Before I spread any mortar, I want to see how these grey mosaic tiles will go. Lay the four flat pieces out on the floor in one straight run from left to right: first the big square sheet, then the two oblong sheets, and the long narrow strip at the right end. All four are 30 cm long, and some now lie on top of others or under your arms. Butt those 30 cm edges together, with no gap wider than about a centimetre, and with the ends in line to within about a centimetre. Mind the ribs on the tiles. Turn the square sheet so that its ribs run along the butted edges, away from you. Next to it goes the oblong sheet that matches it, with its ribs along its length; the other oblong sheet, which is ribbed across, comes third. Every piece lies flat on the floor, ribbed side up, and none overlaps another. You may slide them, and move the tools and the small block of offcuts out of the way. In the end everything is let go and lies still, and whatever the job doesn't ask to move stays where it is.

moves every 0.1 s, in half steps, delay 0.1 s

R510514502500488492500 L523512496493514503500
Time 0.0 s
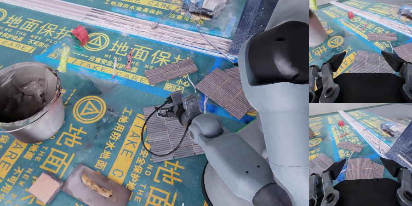C556 R592706452444558560572499569102e698631351 L505708392463558572590503544102e564630259

R518530503499476484500 L544524494484528507500
R526536511500472478500 L557532491480534508500
R525534509500472478500 L559528491482534507500
R525534509502472480500 L559528491482534507500
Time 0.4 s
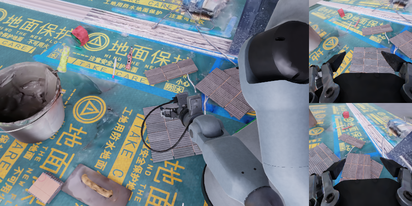C556 R596712452442566548557491581102e704630361 L515714391475565572597513523102e556628257

R525536509502472480500 L557528491482534509500
R527538509500472478500 L558528493482534507500
R524534511500472480500 L556526496482534507500
R525534509500470480500 L556524496484534509500
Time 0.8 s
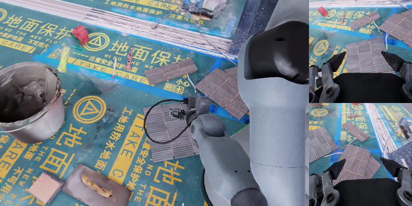C556 R601719453443574536538484591102e710627376 L526720388488574567598520496102e545627256

R525538507500470478500 L556524496484534507500
R525536509500472480500 L558526495482534507500
R523536506500472480500 L554524496482534509500
R525538507500472478500 L558524497484534507500
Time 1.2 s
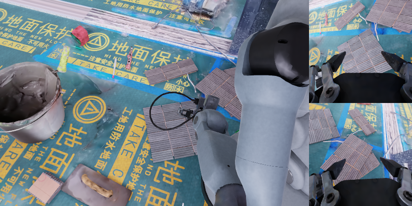C556 R606727454449582524515480597102e712625391 L537726386498582558592523470102e533630259

R523536506500472480500 L555524498484534507500
R525536509500472480500 L556528494482534507500
R525536509500472480500 L556526496482536507500e474536538
R525536509500472480500 L554526494484536509500e486540540
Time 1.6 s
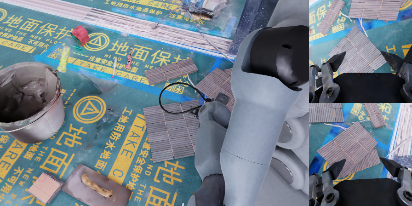C556 R610734455457589514491480598102e712624404 L549732384507589546580522444102e525635266

R525536509500470480500 L554526496484532507500
R523536508500470480500 L556530494482532507500
R521536508500472480500 L551532498482534509500e533552541
R517536507500472480500 L549540497482532507500
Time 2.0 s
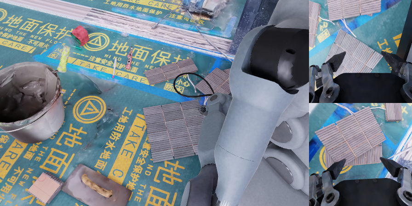C556 R616742455469595506468484593102e708625414 L559738382510594531562518424102e524644275

R515538507500472480500 L539546499484532507500
R511540508499472482500 L525552499482534509500
R507540503499472482500 L518556499482534509500e519544559
R504540503499474482500 L507558503484532507500e535540550
